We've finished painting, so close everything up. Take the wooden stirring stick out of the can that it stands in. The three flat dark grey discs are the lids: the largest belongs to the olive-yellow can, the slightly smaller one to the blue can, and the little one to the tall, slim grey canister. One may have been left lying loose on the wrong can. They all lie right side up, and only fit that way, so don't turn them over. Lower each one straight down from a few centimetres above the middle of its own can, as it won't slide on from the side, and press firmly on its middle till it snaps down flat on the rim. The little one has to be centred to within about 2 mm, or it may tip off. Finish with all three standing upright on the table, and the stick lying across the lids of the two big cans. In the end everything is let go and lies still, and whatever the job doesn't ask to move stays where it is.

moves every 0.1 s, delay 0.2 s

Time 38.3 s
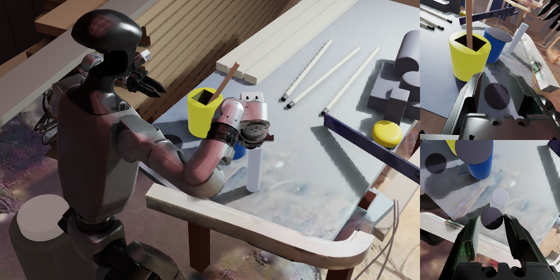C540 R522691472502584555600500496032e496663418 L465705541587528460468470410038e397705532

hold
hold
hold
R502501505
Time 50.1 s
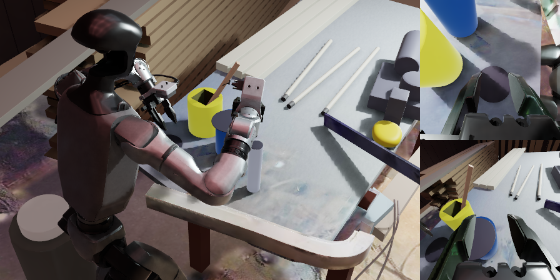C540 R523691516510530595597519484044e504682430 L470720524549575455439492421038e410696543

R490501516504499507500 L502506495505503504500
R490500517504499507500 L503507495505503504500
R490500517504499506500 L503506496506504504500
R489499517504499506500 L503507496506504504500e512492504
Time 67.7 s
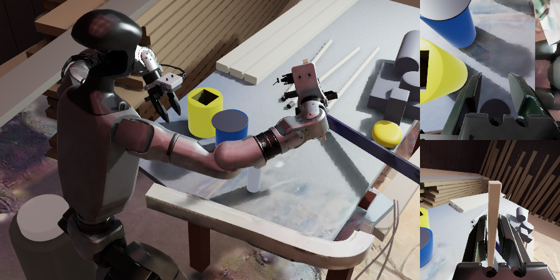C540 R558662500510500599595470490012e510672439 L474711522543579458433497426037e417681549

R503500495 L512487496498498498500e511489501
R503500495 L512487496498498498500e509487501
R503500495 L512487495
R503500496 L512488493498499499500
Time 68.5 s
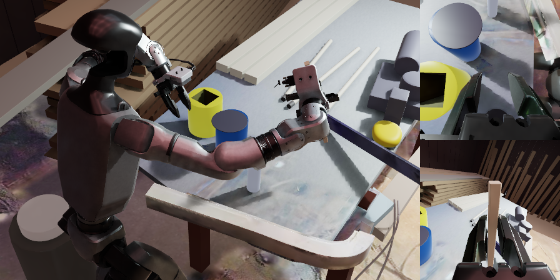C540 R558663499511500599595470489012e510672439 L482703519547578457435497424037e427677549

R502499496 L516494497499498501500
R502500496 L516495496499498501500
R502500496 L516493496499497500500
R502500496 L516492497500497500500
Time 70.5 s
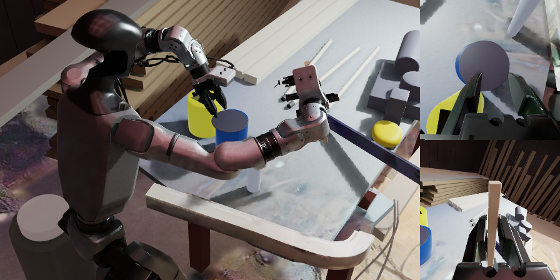C540 R558663499511500599595470490012e510672439 L506701516543584467445496416037e448663538

R503500496 L510495501502499499500
R503500496 L509495502
R503500496 L508495502501499499500
R503500496 L508495502501499499500
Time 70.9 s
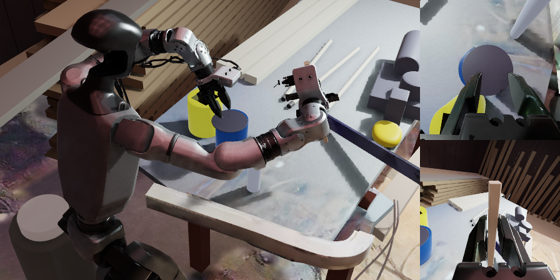C540 R558662499511500599595470490012e510672439 L509701516543585469447496416037e451662535

R502500497 L508495501
R501500497 L508495501502499499500
R501500498 L507495501
R501499498 L507495501
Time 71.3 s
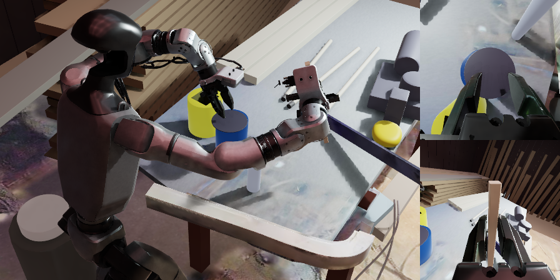C540 R559663498512500599595470489012e510672439 L510701516542585470447496415037e452662534

R502499497 L507495502501499499500
R502500497 L507494501
R502499497 L507494502502499499500
R502499497 L507495502
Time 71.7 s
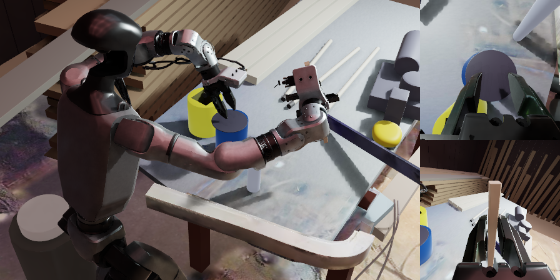C540 R558663498511501599595470489012e510672439 L512701516542586471448496415037e454661531

R502499497 L507495501502499499500
R501499498 L506495502
R501499498 L504495502
R501499498 L503495502
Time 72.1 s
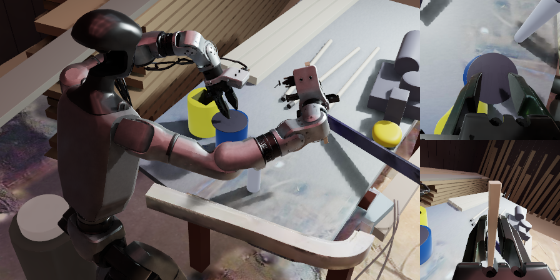C540 R559663498512501599595470489012e510672439 L513701515541587472449496414037e455661530

R502499498 L502495501
R502499498 L502495501
R502499498 L502495501
R501500498 L502495501
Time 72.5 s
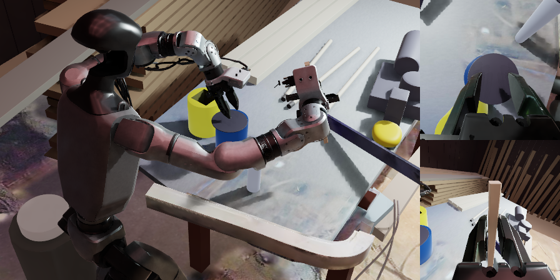C540 R559663498511501599595470489012e510672439 L514701516541587472449496414037e455661529

R501500498 L502494501
R501500498 L502495501
R501500498 L502495501
R501500498 L502495501
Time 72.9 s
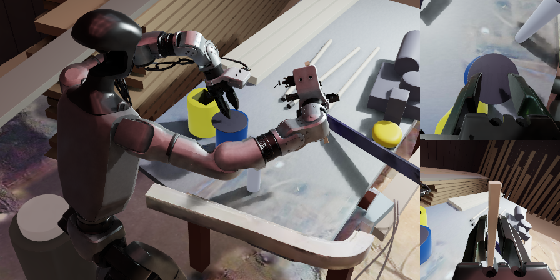C540 R559663498512501599595470489012e510672439 L514701516541587472449496414037e455661529

R501500498 L502494501
R501500498 L502494501
R501500498 L502501501500500498472
R501500498 L502507501501500497472
L502508501500500497483
L502505499
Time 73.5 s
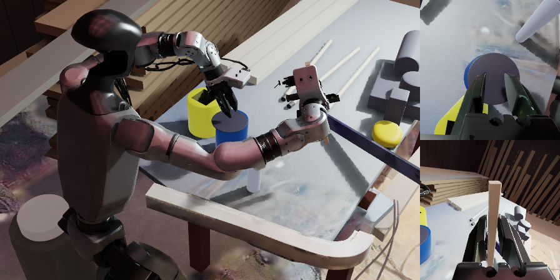C540 R559663498512501599595470489012e510672439 L513703516541587472450496414019e455661530

L502506498
L501507498
L501507499500501499500
L501503499
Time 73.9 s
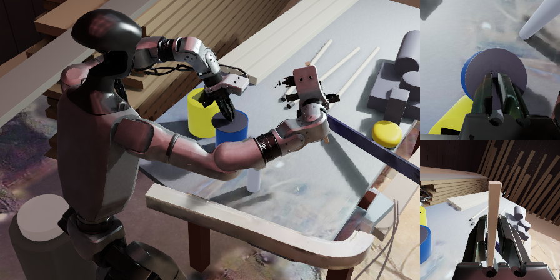C540 R559662498512501599595470489012e510672439 L513708517542586473450497413008e455665532

L500503499
L495503501
L491503503
L488503505
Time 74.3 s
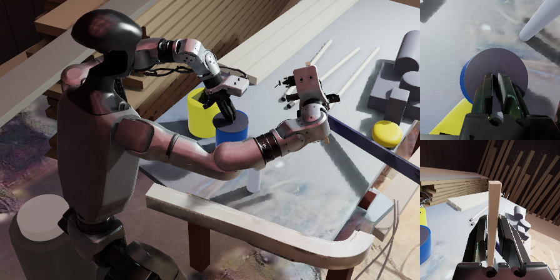C540 R559662498512501599595470488012e510672439 L514708516544585472449498414008e454666532

L486503507
L486503506
L486503506500499503500
L489503504500499503500
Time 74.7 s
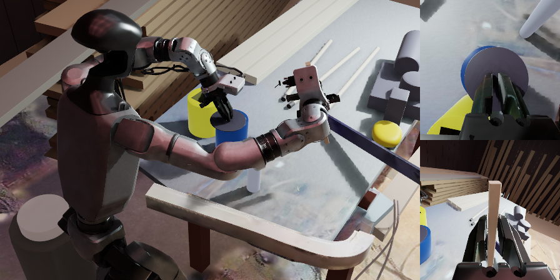C540 R559662498512501599595470488012e510672439 L511708518545585472449499414008e452667535

L492504502500500503500
L497498500501500502500
L499492499502500500500
L501487499503501499500
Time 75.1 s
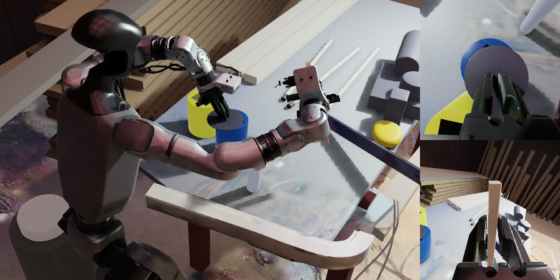C540 R559662498512501599595470488012e510672439 L509708519545585472449499414008e450667537

L504482497502502497500
L505482497501502496500
L505483497502501496500
L505481497502501496500
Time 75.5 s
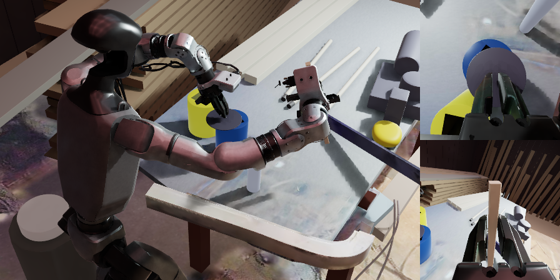C540 R559662498512501599595470488012e510672439 L509706519544586474448501415008e450665536

L507477497502501495500
L507477496502502495500
L505482497501501496500
L503488498
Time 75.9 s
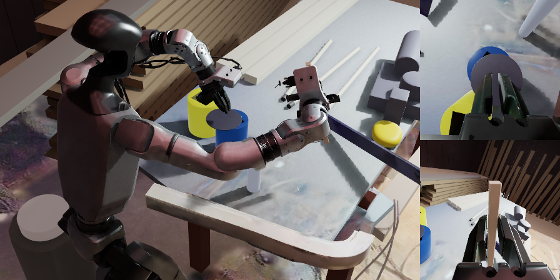C540 R559662498512501599595470488011e510672439 L510701518546585476447505415008e451662535

L502493500
L497492502505502493500
L492490503510505488500
L492489501509505488500
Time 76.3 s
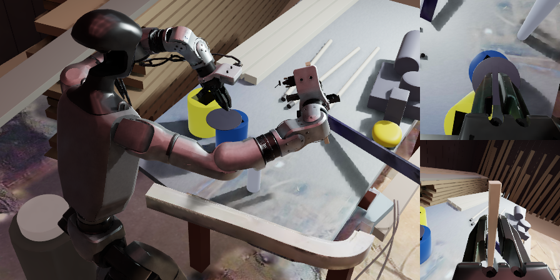C540 R559662498512501599595470488011e510672439 L511699518548584476447507416008e450661536

L491488498510507488500
L490488500511506486500
L491489501509505488500
L492488499509506487500
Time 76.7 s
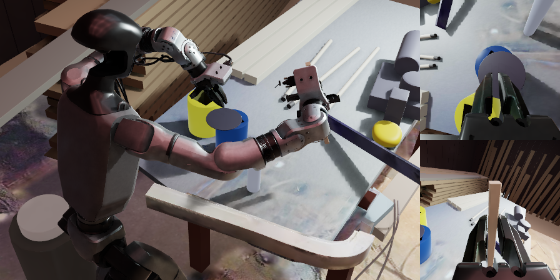C540 R559662498512501599595470488011e510672439 L507698521557580484445523420008e445663540

L491487501511507485500
L493488501509506487500
L493488499511506486500
L493487501512506484500
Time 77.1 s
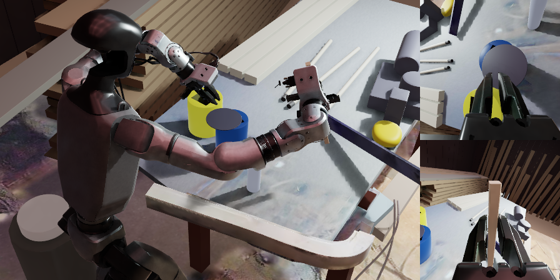C540 R559662498512501599595470488011e510672439 L502696522567573488443541428008e438665545

L493489502510505487500
L494488501510506485500
L493489502512507483500
L490491505515507481500
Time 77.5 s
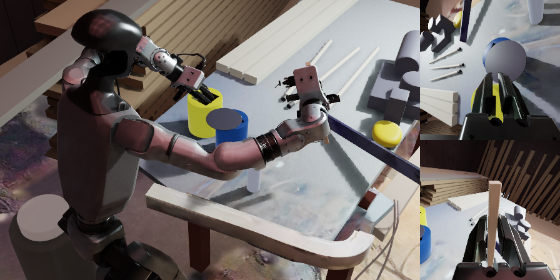C540 R559662498512501599595470488011e510672439 L499695522575566492445554436008e432667547

L491492501516508481500
L492494500516509481500
L492495500516509481500
L496494499511507486500
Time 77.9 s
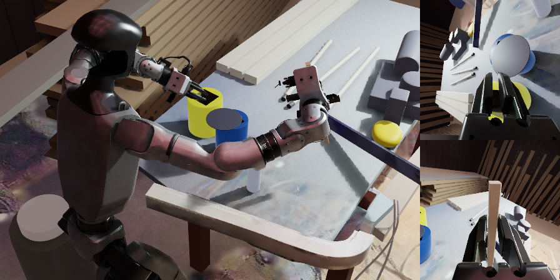C540 R559662498512501599595470488011e510672439 L495695525585552496453572449008e423670550

L497495497511506487500
L497497498511506486500
L496499500511505487500
L496498499510506488500
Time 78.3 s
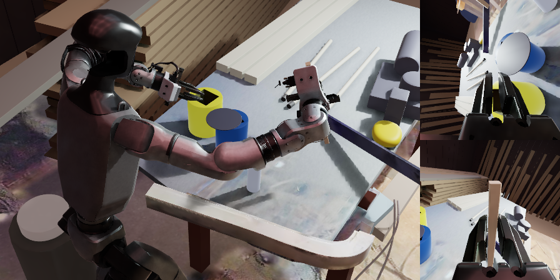C540 R559662498512501599595470488011e510672439 L493695525592539496462585463008e416672550

L497499498509506489500
L496500499509505489500
L498500499508504490500
L497500500508504491500
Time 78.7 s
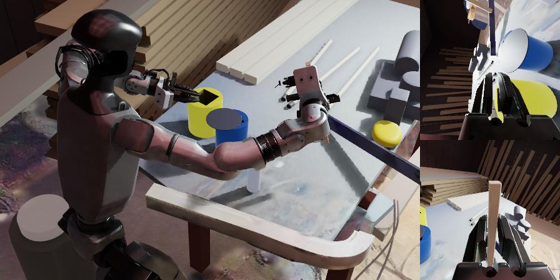C540 R559662498512501599595470488011e510672439 L491697526596526494473593475008e411674549

L497500500507504492500
L497501501507504492500
L497501499507504492500
L497501500507503492500
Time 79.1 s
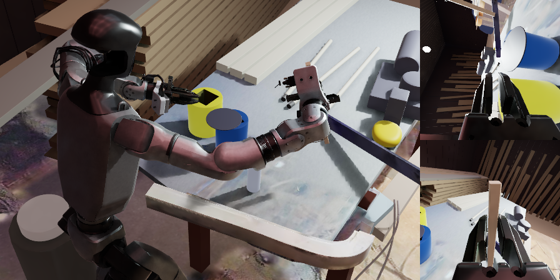C540 R559662498512501599595470488011e510672439 L490697526598519492480596482008e409675549

L497501500507503492500
L497501500507503492500
L496502500507504493500
L496502499507504493500
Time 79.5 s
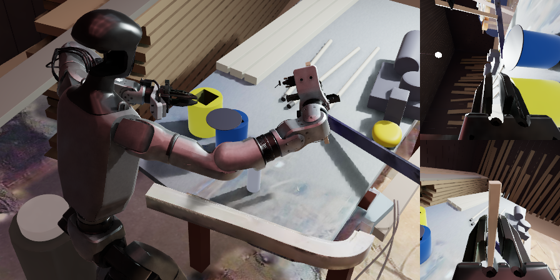C540 R559662498512501599595470488011e510672439 L489699527599511490488599489008e407677549

L496502499507504493500
L498501499505503495500
L499499498503502497500
L500498498
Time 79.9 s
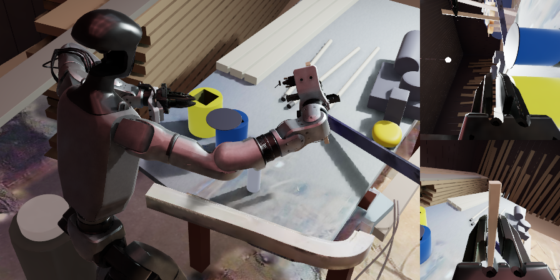C540 R559662498512501599595470488011e510672439 L488700527599504488495600497008e407678548

L500498498
L500499498
L500499498
L499499498
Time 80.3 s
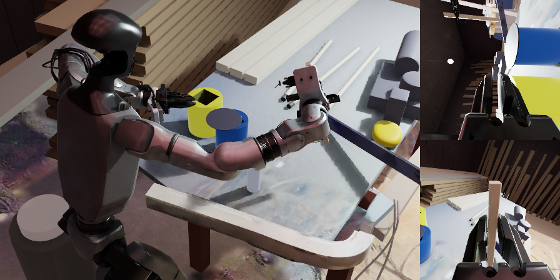C540 R559662498512501599595470488011e510672439 L488700527599503487497600499008e407678548

L499499499
L500498499
L500498499
hold
L500498499
L500498499
L500498499
L501504497500500499519
L503509494500501499519
L505514493500501499511
L505515495
L503510498
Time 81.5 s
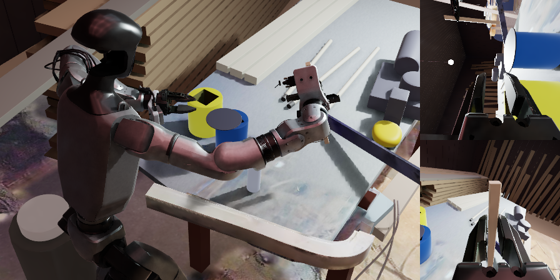C540 R559662498512501599595470488011e510672439 L489702525599502485498600498025e408680548

L503509498
L505509497
L506511495
L506510497
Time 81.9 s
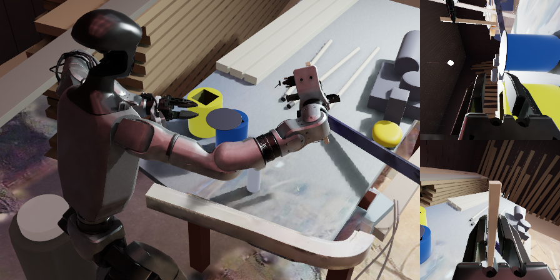C540 R559662498512501599595470488011e510672439 L490705524599502485498600498026e411683548

L505509498501499499500
L506506499
L506503499
L507501500
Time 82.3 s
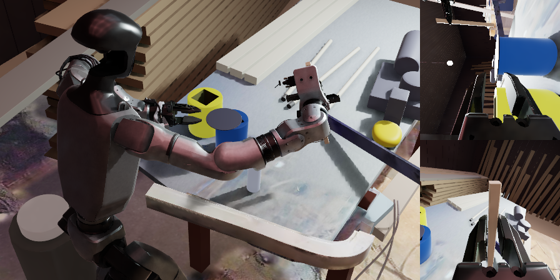C540 R559662498512501599595470488011e510672439 L492708522599501486498600499026e414686548

L507500500
L507500500
L507500500
L506500500
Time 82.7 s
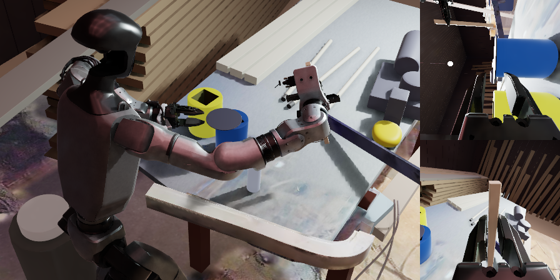C540 R559662498512501599595470488011e510672439 L494709521599501485499600499026e416688547

L506499501
L506499501
L506498501
L506499501
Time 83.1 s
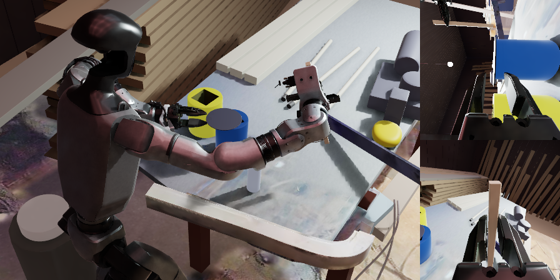C540 R559662498512501599595470488011e510672439 L496709521599501485499600500026e418689547

L507499501
L507499501
L507498501
L506498501
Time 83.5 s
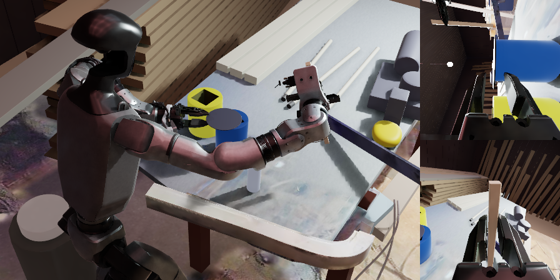C540 R559662498512501599595470488011e510672439 L498710521599501485499600500026e419689547

L504498500
L503498501
L502498500
L502498500
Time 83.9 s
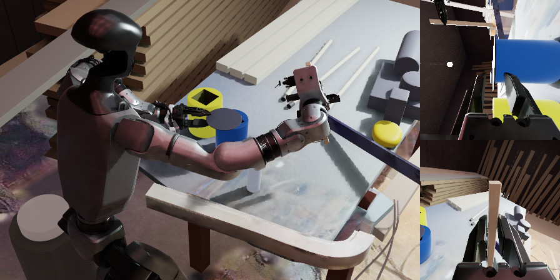C540 R559662498512501599595470488011e510672439 L499710521599501486499600500026e420689547

L502498500
L501498501
L501498501
L501498501
L501498501
L501498501
L501498501
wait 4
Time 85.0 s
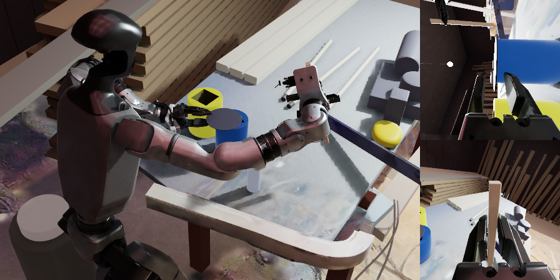C540 R559662498512501599595470488011e510672439 L500709521599501486499600500026e420689547

L500500500501500500474
L500500500501500501474
L500501500500500501486
hold
hold
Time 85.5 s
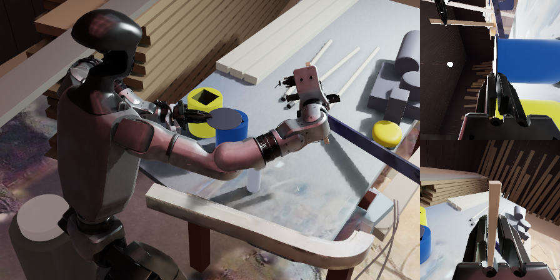C540 R559662498512501599595470488011e510672439 L500709521599501486499600500002e421689547

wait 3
L500494499
L500488499
L500483500
L500482501
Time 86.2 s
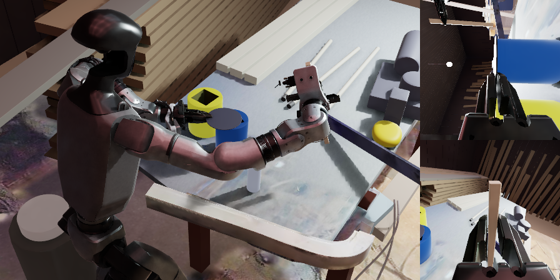C540 R559662498512501599595470488011e510672439 L500708521599502485498600500002e420688547

L500483500
L498485504
L496487508
L494488512
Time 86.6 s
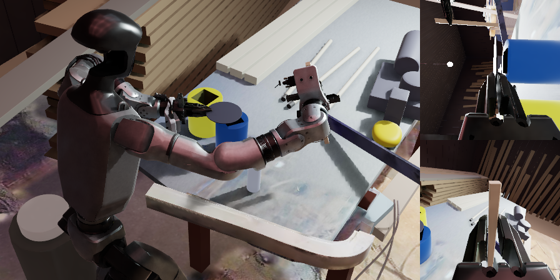C540 R559662498512501599595470488011e510672439 L500703521599502486498600499002e419685548

L494488510
L494487510
L496489507
L495493509
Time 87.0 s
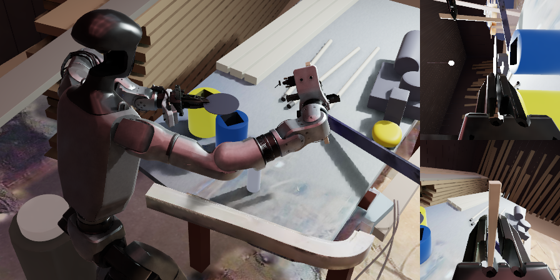C540 R559662498512501599595470488011e510672439 L497698526599502487498600500002e415681549

L494497511
L493498515
L493498515
L493498516
